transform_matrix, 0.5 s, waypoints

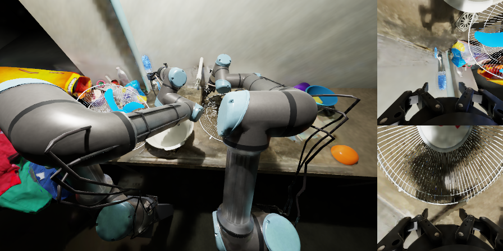R 760 -68 65, 16 17 -97, -72 69 0, 88. L 731 258 274, 70 55 -45, -59 81 7, 87. Camera 71 -1 772, 51 8 -86, 7 -100 -5
right matrix: -0.675 -0.720 0.162 0.760 -0.700 0.694 0.168 -0.068 -0.233 0.001 -0.972 0.065; gripper: 0.088
left matrix: -0.402 -0.587 0.703 0.731 -0.212 0.807 0.551 0.258 -0.891 0.072 -0.449 0.274; gripper: 0.087

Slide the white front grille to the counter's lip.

right matrix: -0.679 -0.716 0.166 0.760 -0.695 0.699 0.170 -0.072 -0.238 0.000 -0.971 0.026
left matrix: -0.406 -0.582 0.705 0.731 -0.208 0.810 0.548 0.258 -0.890 0.076 -0.450 0.273
